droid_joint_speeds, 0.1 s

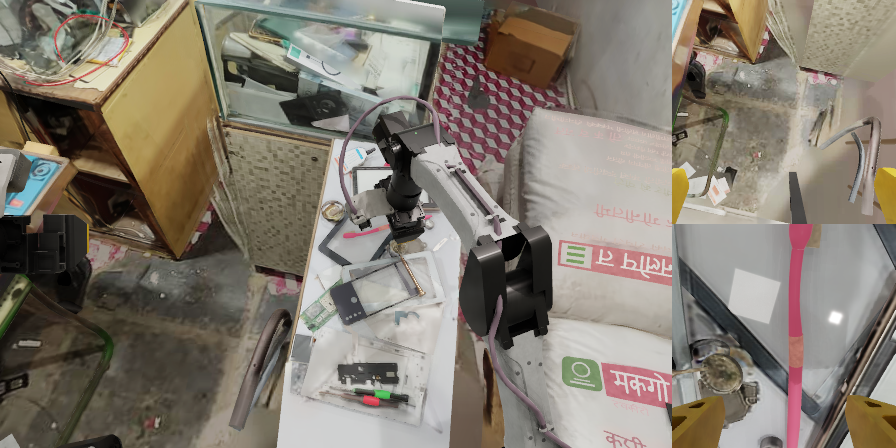R joints 21 143 128 -75 -2 -87, 449 -132 50, -1 4 -100, 95 31 1, 61. L joints 13 76 99 -85 6 11, 269 352 332, 49 1 -87, 1 -100 0, 94. Camera 42 -14 839, 45 0 -89, 2 -100 2

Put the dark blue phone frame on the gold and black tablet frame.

[-0.04, -0.84, -1.38, 0.27, -0.63, -0.23, 0.00, 0.00, 0.00, 0.00, 0.00, 0.00, 0.00, 0.00]
